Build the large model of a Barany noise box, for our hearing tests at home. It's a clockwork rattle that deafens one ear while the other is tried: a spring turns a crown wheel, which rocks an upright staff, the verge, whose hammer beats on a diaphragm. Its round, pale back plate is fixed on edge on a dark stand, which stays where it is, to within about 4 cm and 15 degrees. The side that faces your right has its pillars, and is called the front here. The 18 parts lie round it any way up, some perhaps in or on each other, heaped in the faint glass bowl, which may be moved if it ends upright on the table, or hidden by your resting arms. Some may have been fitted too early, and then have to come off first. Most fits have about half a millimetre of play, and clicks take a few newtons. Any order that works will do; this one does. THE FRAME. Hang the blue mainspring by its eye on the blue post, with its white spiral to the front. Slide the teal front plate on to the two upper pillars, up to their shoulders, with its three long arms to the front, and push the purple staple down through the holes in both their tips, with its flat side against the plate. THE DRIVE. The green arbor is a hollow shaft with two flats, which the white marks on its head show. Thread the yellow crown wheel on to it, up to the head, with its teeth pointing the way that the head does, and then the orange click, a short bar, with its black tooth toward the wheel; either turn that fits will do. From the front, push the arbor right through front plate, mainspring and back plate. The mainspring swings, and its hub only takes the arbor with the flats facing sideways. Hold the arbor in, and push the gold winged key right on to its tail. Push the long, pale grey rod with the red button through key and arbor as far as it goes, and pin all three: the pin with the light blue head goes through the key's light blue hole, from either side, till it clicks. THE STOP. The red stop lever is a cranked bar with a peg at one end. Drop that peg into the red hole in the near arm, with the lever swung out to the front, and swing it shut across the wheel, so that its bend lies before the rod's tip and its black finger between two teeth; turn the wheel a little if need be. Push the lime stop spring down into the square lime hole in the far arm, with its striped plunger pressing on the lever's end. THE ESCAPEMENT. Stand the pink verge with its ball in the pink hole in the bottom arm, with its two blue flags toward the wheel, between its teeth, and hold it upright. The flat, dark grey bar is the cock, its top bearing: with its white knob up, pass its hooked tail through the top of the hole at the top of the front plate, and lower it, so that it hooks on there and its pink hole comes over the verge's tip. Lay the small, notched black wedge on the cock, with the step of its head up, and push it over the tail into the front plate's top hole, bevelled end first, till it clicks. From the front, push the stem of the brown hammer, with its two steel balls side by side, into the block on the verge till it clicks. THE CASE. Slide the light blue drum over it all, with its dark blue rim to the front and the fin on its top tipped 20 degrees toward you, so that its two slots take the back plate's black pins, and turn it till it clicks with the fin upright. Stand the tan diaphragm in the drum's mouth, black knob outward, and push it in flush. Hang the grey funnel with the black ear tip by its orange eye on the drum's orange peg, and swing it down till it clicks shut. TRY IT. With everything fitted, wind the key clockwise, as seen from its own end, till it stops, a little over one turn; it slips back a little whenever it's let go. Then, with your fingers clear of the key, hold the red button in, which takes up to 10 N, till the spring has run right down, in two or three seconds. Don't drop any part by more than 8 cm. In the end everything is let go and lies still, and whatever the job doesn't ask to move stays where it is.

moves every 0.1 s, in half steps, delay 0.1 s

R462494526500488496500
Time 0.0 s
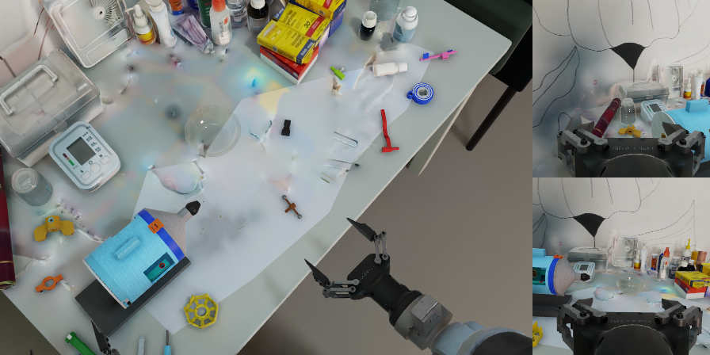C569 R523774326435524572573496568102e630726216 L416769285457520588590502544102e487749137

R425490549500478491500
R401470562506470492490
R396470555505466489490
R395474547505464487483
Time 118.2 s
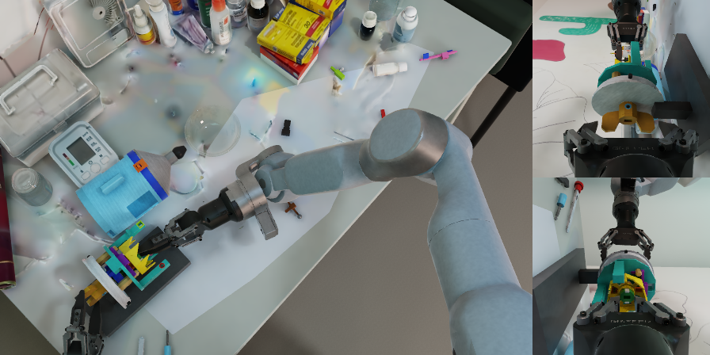C569 R442791322413499450500400503021e559716343 L421790304506504600503600496091e401717173

hold
L500498482
L500498464
L495504453495496493500
L495502453489494486500
L484500478479488471494
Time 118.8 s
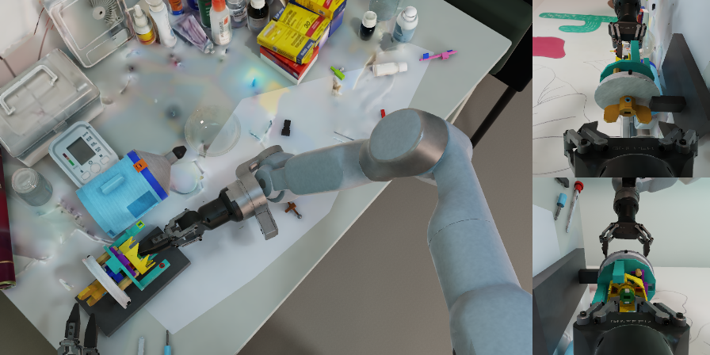C569 R442791322413499450500400503021e559716343 L419790296504506600507600493091e400712169

L477504502469484459494
L482490513468482457485
L486490506468482457488
L496494495468482457483
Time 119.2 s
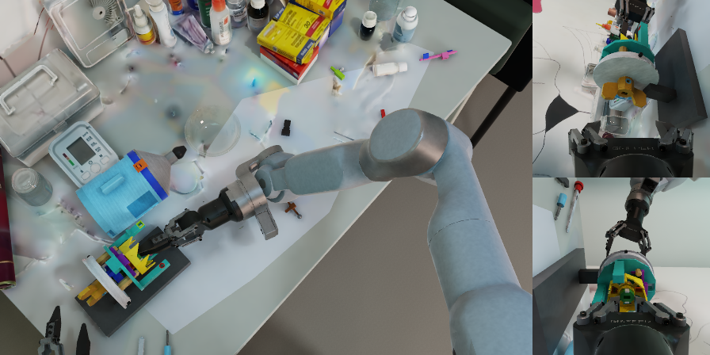C569 R442791322413499450500400503021e559716343 L413793295495532595538588472077e400703163

L497496492468482457489
L502498483468482457485
L504498479467482459489
L509504473465482458485
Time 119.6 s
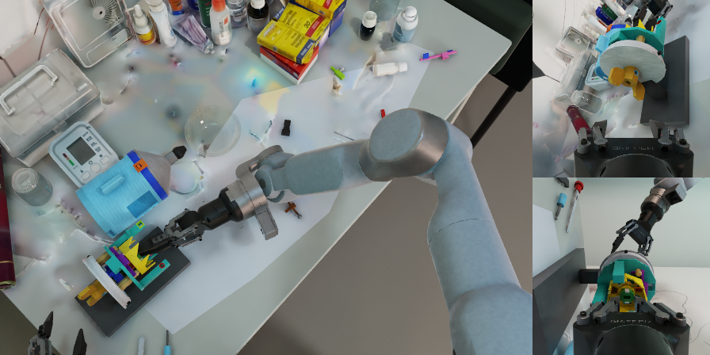C569 R442791322413499450500400503021e559716343 L411795291496557582568562461060e401697159

L512502472468482457490
L514506464467482459485
L516508461467482459490
L521512459467482459485
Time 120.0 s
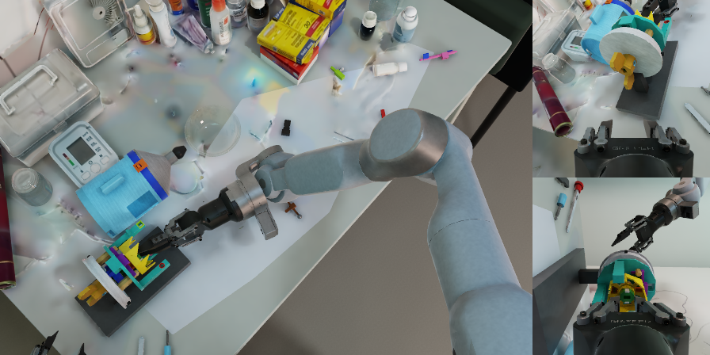C569 R442791322413499450500400503021e559716343 L415796283507575566588526461043e401694157

L516514455465480459490
L525516452465480458484
L531516453467480459489e497516510
L535520448465480458486e496520512
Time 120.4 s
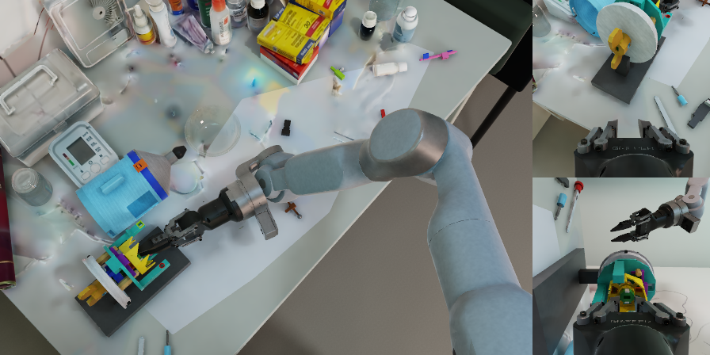C569 R442791322413499450500400503021e559716343 L419799274521584550595493470028e401693158

L540522448465480458491
L542524448465480458494
L544526444464480457500
L545536456468484466500e473464567
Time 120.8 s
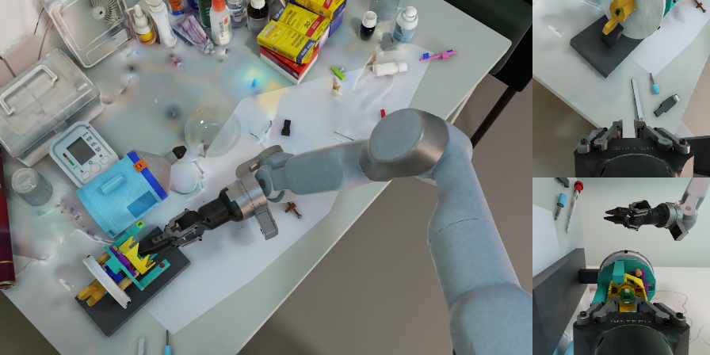C569 R442791322413499450500400503021e559716343 L430803263545583532589455492017e398692165

L540546466474488476500e480488562
L524530483488496489500
L505510494
hold
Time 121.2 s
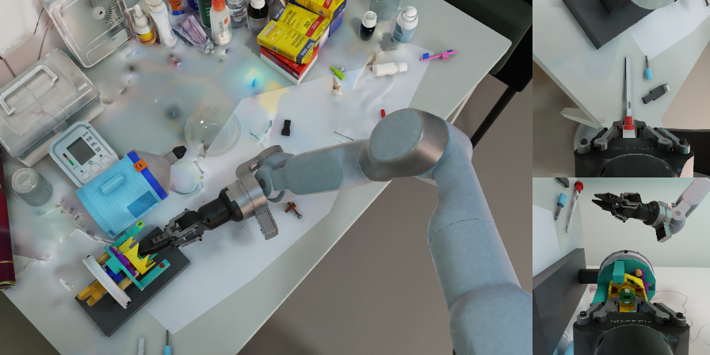C569 R442791322413499450500400503021e559716343 L435809258552582525584446502017e394689174

hold
L512512506499500497500
L520524513
L522528509500500496500
L514518503
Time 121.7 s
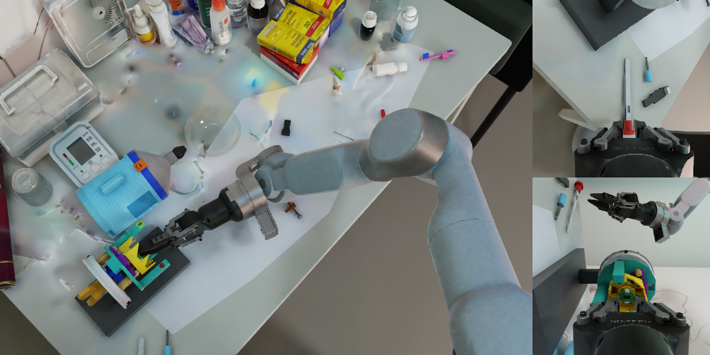C569 R442791322413499450500400503022e559716343 L437812261553581526583445502017e394690177

L511514501e494488529
L513514505e492484534
L510514503
L509514500
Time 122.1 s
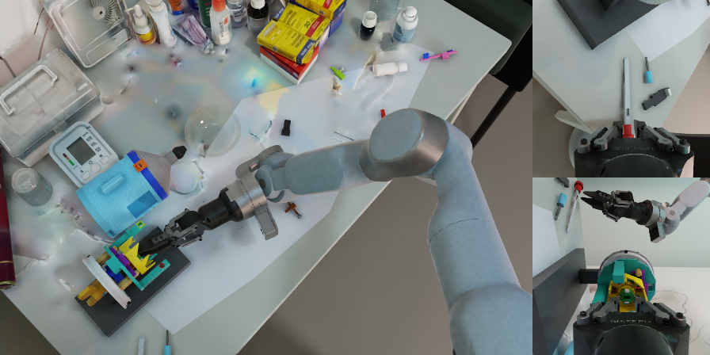C569 R442791322413499450500400503022e559716343 L439815261554580526583444502017e393689182

L506508501
L509510500e496486525
L511512501e495484531
L507510499
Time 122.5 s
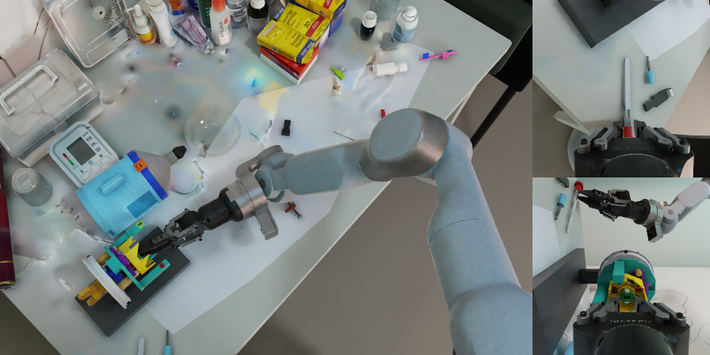C569 R442791322413499450500400503022e559716343 L441817262554580526583444502017e392688185

L503504499499500502482
L500502500500500500482
L504498500501500498490
L505500498500500500491
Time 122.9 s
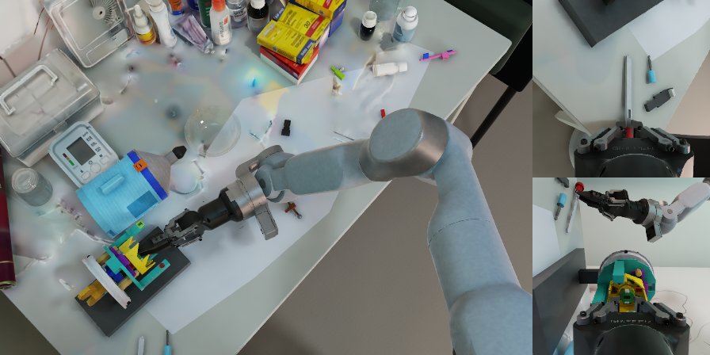C569 R442791322413499450500400503022e559716343 L441817262553580526583444502009e392688187

L504500497498500499491
L505500498
hold
hold
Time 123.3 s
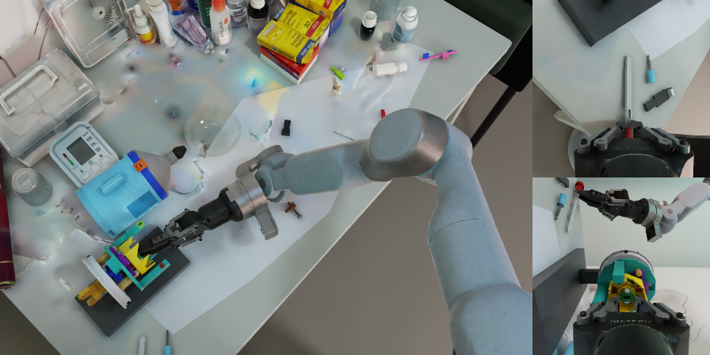C569 R442791322413499450500400503022e559716343 L441817262554580526583444502009e392688187

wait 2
L500492500
L498484499
L500470500
L502462501e501470489
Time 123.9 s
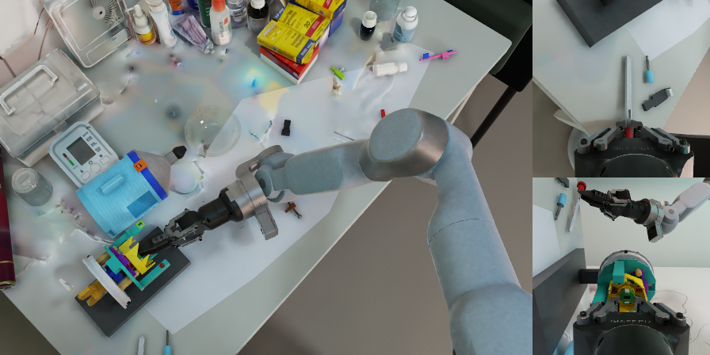C569 R442791322413499450500400503022e559716343 L441815262554580525583444503009e392685186

L497458501499508520491e501454494
L493458501496514538491
L499452506497520546491
L492458503497524550491
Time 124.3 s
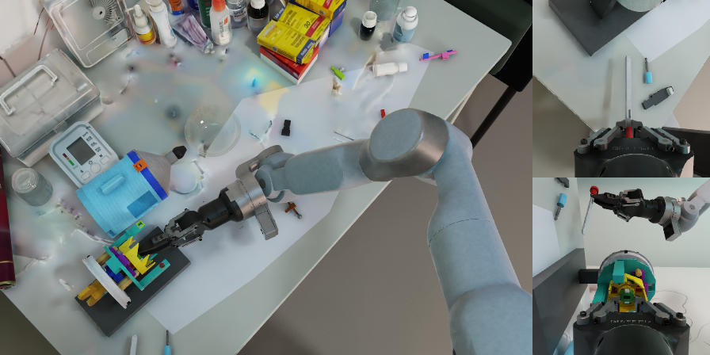C569 R442791322413499450500400503022e559716343 L437808262534592520594465498009e392677186

L480460508500526554491e501442550
L473464509502526553491e504436567
L461470505504526554491
L457474505507526553491
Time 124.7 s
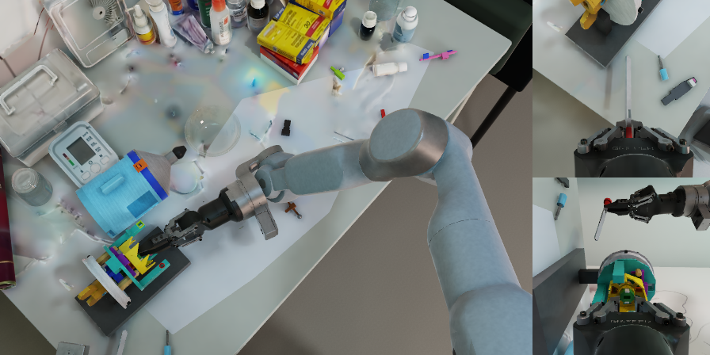C569 R442791322413499450500400503022e559716343 L429801264498598518598505481009e393668196

L454474510509526552491
L449476512512528551491e515462577
L449482512515528550491e516466582
L441482510515528550491
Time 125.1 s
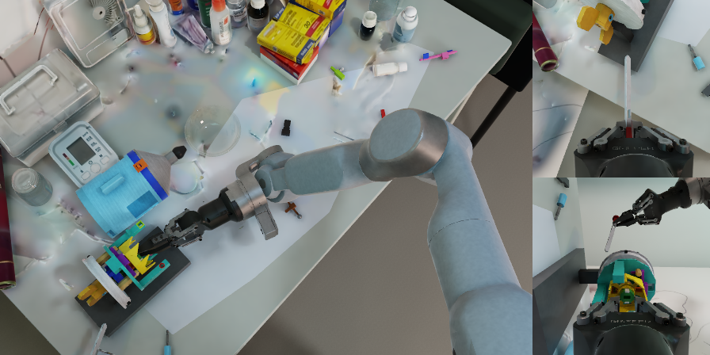C569 R442791322413499450500400503022e559716343 L416796268465588531583545467009e395665208

L446488508518526548491
L447490511522528545491e508528567
L453494509523528543491e508542564
L449492517526528545491
